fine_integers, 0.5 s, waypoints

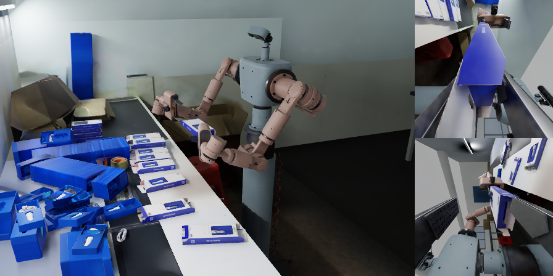R 431 -80 328, -8 100 1, -1 1 -100, 82. L 384 130 282, -26 -96 0, 0 0 100, 29. Camera 944 1739 874, -32 -88 -34, -94 34 0
43131,-8042,32795,-15641,-568,659,8163,38395,12979,28158,15635,-2065,-2142,2888

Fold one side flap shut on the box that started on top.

46261,-7721,32793,-15699,-589,692,8159,38520,12737,28325,15565,-2052,-2051,2519
